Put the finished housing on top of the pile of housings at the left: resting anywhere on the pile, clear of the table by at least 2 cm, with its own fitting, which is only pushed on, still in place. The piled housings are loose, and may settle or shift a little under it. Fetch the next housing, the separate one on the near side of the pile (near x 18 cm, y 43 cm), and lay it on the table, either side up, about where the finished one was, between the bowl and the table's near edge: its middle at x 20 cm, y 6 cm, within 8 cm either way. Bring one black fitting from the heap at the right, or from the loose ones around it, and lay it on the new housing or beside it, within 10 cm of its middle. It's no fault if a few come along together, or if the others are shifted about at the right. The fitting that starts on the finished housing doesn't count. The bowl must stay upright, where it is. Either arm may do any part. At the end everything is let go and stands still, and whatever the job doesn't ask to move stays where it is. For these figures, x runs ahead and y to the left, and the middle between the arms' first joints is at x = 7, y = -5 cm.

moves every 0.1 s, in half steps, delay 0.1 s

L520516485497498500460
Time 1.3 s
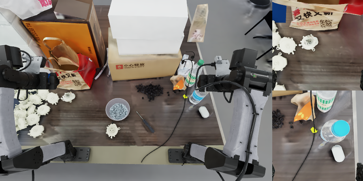C563 R582642328500591541600501497094 L405641330501588547600500499094

L538532472494498501460
L555542458493496499472
L556534450500492500492
L553528451504488501500
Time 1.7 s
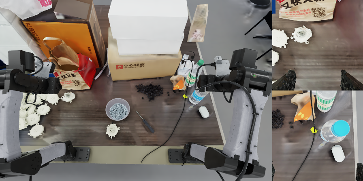C563 R582642328500591541600501497094 L412649326502592540600499497050

L531514469506488499500
L531518471504486501500
L534524471503486500500
L550538458500488500500
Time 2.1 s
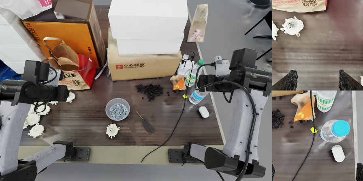C563 R582642328500591541600501497094 L420654320501592539600500498048

L531520469503488500500
L527520470506484499500
L531526469506484499500
L546538457503486500500
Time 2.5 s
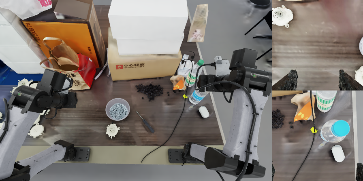C563 R582642328500591541600501497094 L428660314500593537600500499048

L528522472503486500500
L526520475504482498500
L530526473504482498500
L544540459500486500500
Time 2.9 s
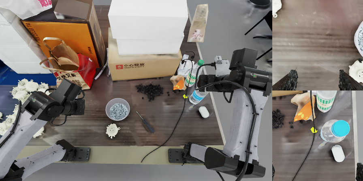C563 R582642328500591541600501497094 L436666308500594535600500500048

L528526472501486498500
L526524475504482498500
L533530473503482500500
L546544460499486502500
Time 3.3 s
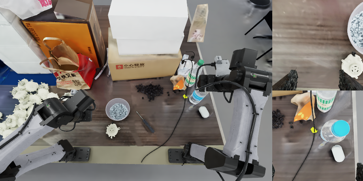C563 R582642328500591541600501497094 L443671302500594533600500501048

L529532474499486502500
L528532479500484500500
L533534475502484501500
L546546463499488502500
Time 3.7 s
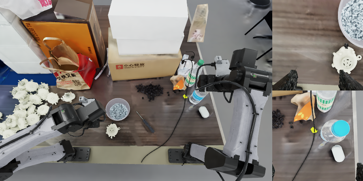C563 R582642328500591541600501497094 L451677296500595531600499503048

L532536474500488503500
L528530479502486501500
L528526479502486501500
L529532474499490504500
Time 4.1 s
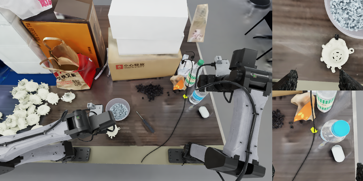C563 R582642328500591541600501497094 L459683291500596529600499505048

L523532478499490504500
L511522486500490503500
L507516488500492503500
L505514488499494504500
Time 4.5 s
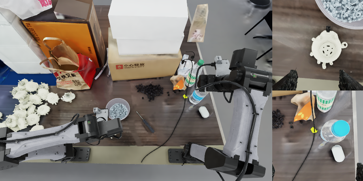C563 R582642328500591541600501497094 L464687288500596529600498507048

L503516487498496506500
L500516487498496506500
L500514487496496505500
L499514486496496505500
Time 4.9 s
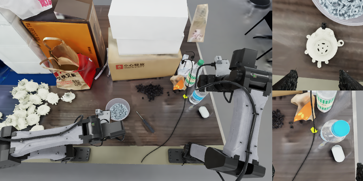C563 R582642328500591541600501497094 L467689286500596528600497509048

L500516484495496506500
L496514486495498506500
L492510488496498507500
L489506491496498507500
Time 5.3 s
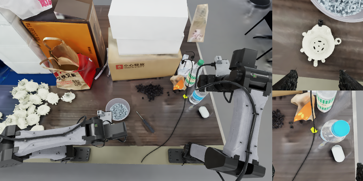C563 R582642328500591541600501497094 L468690286500596528599497510048

L486506491496498507500
L486506491496500507500
L486504491496500507500
L486504491496500507500
L487504494498500506500
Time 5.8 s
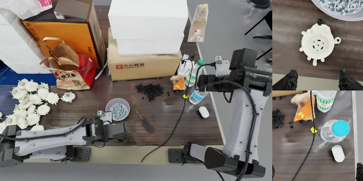C563 R582642328500591541600501497094 L469691285500596527599497510048

L485502496498500506500
L487502497498500506500
L490500497
L493500499
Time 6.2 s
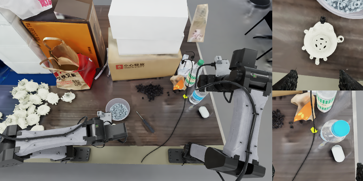C563 R582642328500591541600501497094 L468691284498596526599499510048

hold
hold
hold
hold
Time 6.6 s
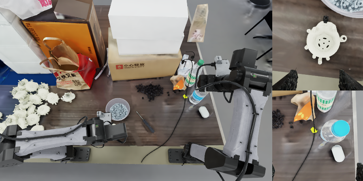C563 R582642328500591541600501497094 L467691284497597526599501510048

L507518511
L510538519501498498500
L514554524
L521554531502498494500
L530542530503498490500
L532530527505500488500
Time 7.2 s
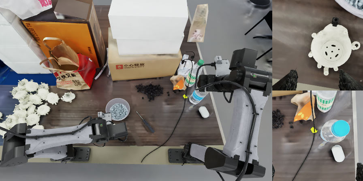C563 R582642328500591541600501497094 L465699286492597524599505513048

L529526521505502488500
L523522519503502490500
L522520518505502491500
L520518519504502493500
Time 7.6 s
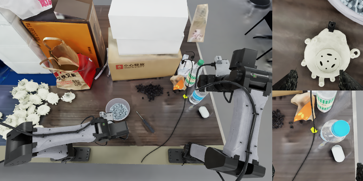C563 R582642328500591541600501497094 L466704288493597525599504513048

L520518516504502493500
L517516517504502493500
L516516515504502493500
L516510515504502493500
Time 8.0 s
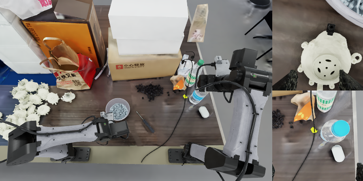C563 R582642328500591541600501497094 L467706288493597525599504513048

L517506514504500493500
L515504513504500493500
L515502513504500493500
L514502511502502494500
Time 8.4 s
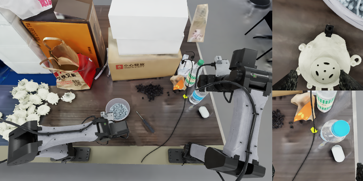C563 R582642328500591541600501497094 L467707289494597525599503513048

L514502511502502494500
L511502509
L509500505
L505500504
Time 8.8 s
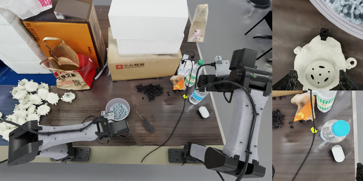C563 R582642328500591541600501497094 L468707290496597526599501513048

hold
hold
hold
hold
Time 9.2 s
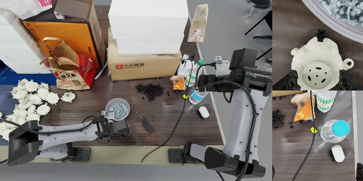C563 R582642328500591541600501497094 L469707290497597526599500512048

L498500499502498501460
L498500499502498501460
L500500500502498501470
L498500499502500501470
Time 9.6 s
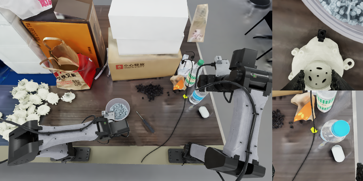C563 R582642328500591541600501497094 L469707290497597526599500512030

L498500499502500501470
L495480496
L492462494
L482428490
L476394488
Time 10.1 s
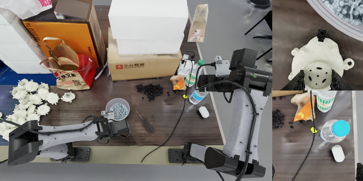C563 R582642328500591541600501497094 L468707290495597525599502512030

L447374498
L414374507503502497490
L389410515500506503490
L385440520498510506490
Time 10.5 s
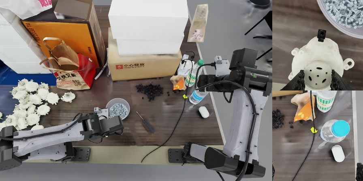C563 R582642328500591541600501497094 L462691291499596527599497514030

L395462520496516507490
L425480506495518506490
L428486503495520506490
L428488506496520502490
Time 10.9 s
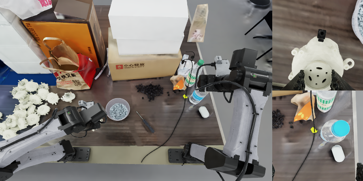C563 R582642328500591541600501497094 L447685296497596528599500514030

L415484516497518500490
L437484508498518499490
L444486506498524499490
L441488509497526497490
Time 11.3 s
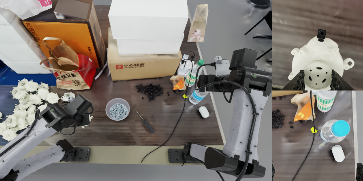C563 R582642328500591541600501497094 L435683300495596527599501513030

L425486516498522496490
L450484508500524497490
L455484507501530496490
L453482510502532494490
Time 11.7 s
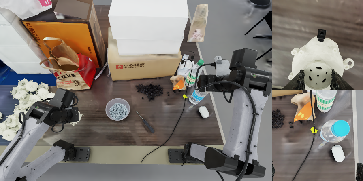C563 R582642328500591541600501497094 L422683303495597524600503509030

L432478519505524494490
L458476520508526494490
L464472525509532495490
L456470531511530493490
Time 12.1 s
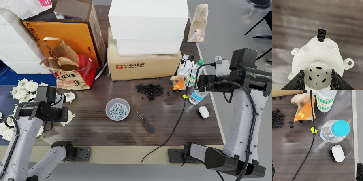C563 R582642328500591541600501497094 L410683303496598520600503509030

L435468535512526495490
L455470533514524496490
L456468534517528496490
L447466539518528497490
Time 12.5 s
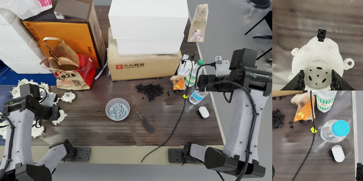C563 R582642328500591541600501497094 L400683304499599517600501504030

L426466543518522497490
L447468539518522500490
L447470539520524501490
L440468539520522501490
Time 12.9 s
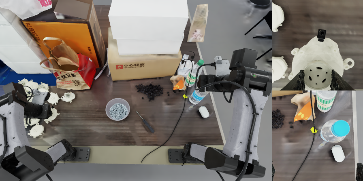C563 R582642328500591541600501497094 L390682306502599517600498500030

L420468538518520500490
L440470536517518501490
L441470534519520502490
L435470532519520502490
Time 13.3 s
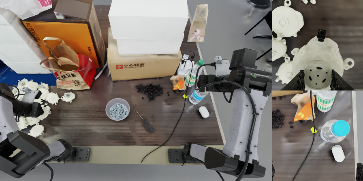C563 R582642328500591541600501497094 L378681308504598517600497495030

L418470531519518502490
L439474527517516501490
L442474527517516501490
L436474528517516501490
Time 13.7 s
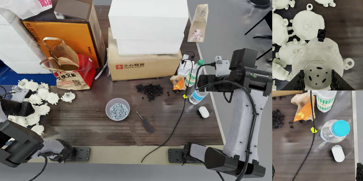C563 R582642328500591541600501497094 L367680310504598518600497491030

L418472528516514500490
L441478521514512499490
L454496519513512497490
L463510516513510497490
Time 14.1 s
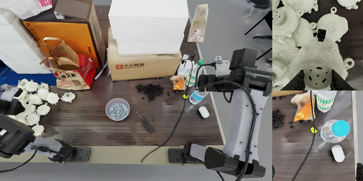C563 R582642328500591541600501497094 L354680312504598520599499488030

L455516520513508497490
L455510523514506501490
L466506526516506506490
L476502527518506507490
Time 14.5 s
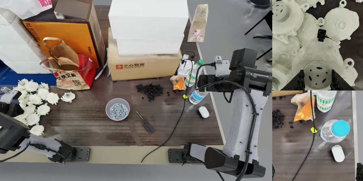C563 R582642328500591541600501497094 L349686311508598518599495487030

L484506526516504506490
L491512521514504501490
L494516516513504497490
L494514516513504497490
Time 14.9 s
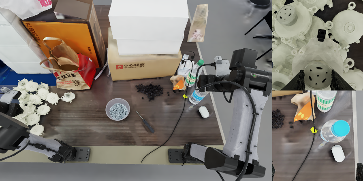C563 R582642328500591541600501497094 L347688312505598520599498486030

L494512516514504499490
L499512517513504500490
L499510517513502500490
L500504516511502499490
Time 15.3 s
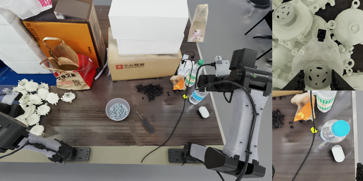C563 R582642328500591541600501497094 L347692312505598520599498486030

L500498516511502499490
L500494516511502499490
L501496514511502499490
L501494514511502499490
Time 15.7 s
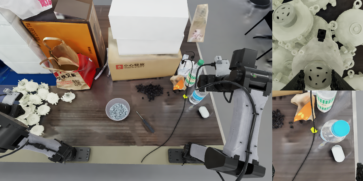C563 R582642328500591541600501497094 L346692312504598520599498486030

L501494514510502498490
L501494511510502498490
L501494508508502499490
L499494507506502499490
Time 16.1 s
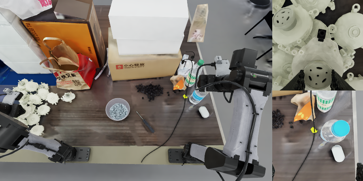C563 R582642328500591541600501497094 L347692313505597523599498485030

L499496504
hold
hold
hold
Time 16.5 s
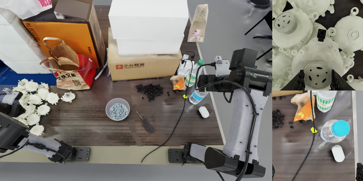C563 R582642328500591541600501497094 L347692314506597525599498484030

hold
R482508503496496499460 L498498499500500500520
R465514508491490498460 L498498499500500500520
R440526513487488497460 L498498499500500500518
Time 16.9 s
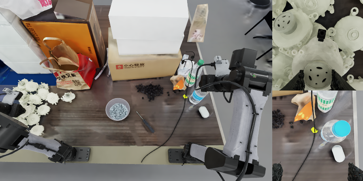C563 R581642328499591541600501499066 L347692314506597525599498484039

R430536515485488496479
R453532510487496497488
R456532513488500495500 L500490500
R451532519489500494500 L500482500
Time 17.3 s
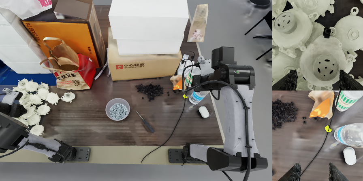C563 R569646329496593535600501509035 L347692314506597525599498484049

R458528517492498494500 L500482500
R454532519491498495500 L505470497
R451534522491498492500 L511462493
R459528518492500494500 L512466492
